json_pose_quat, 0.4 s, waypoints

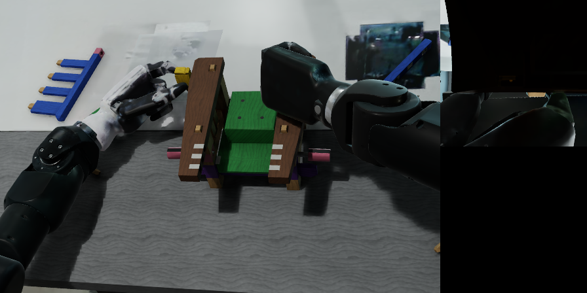R 544 -81 120, 87 -2 -50, 2 100 0, 41, tips 2 83 174, 5 147 186, -7 91 119, -28 92 121, -46 95 119. L 564 91 100, 2 -97 24, 100 3 2, 11, tips 14 110 162, 16 146 169, 22 103 108, 41 105 108, 58 110 105. Camera -27 -184 720, 58 25 -77, 16 -97 -19
{"right": {"position": [0.544, -0.081, 0.120], "rotation": [0.500, 0.009, 0.866, -0.003], "gripper": 0.041, "thumb": [0.002, 0.083, 0.174], "index": [0.005, 0.147, 0.186], "middle": [-0.007, 0.091, 0.119], "ring": [-0.028, 0.092, 0.121], "little": [-0.046, 0.095, 0.119]}, "left": {"position": [0.564, 0.091, 0.100], "rotation": [0.569, 0.435, 0.436, -0.545], "gripper": 0.011, "thumb": [0.014, 0.110, 0.162], "index": [0.016, 0.146, 0.169], "middle": [0.022, 0.103, 0.108], "ring": [0.041, 0.105, 0.108], "little": [0.058, 0.110, 0.105]}}

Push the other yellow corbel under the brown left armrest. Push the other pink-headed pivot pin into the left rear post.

{"right": {"gripper": 0.000}, "left": {"position": [0.561, 0.084, 0.097], "rotation": [0.575, 0.419, 0.438, -0.549], "gripper": 0.000, "thumb": [0.014, 0.109, 0.162]}}
